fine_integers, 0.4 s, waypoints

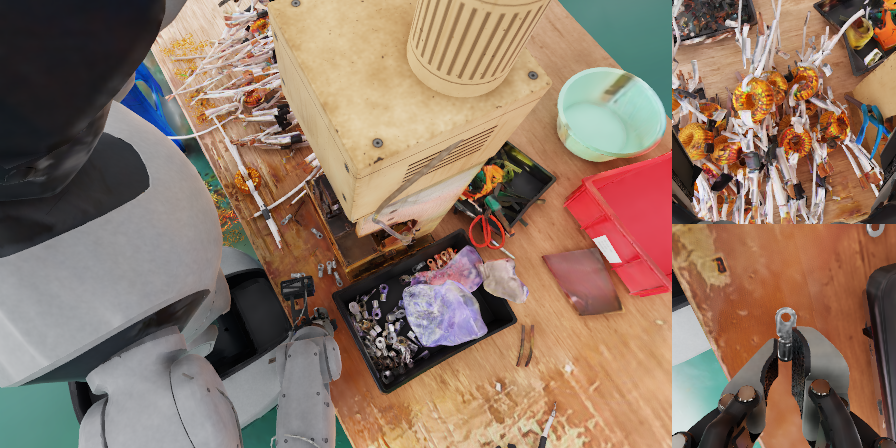R 189 -164 45, 20 34 -92, 95 -30 10, 8. L 461 347 411, 81 -22 -55, -26 -96 0, 121. Camera 180 -269 996, 16 29 -94, 88 -48 0
18872,-16405,4471,-23462,-17602,-5544,815,46111,34730,41092,26370,-3585,14253,12060

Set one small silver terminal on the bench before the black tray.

18258,-18350,2871,-24272,-16862,-5522,0,46111,34730,41092,26370,-3585,14253,12060
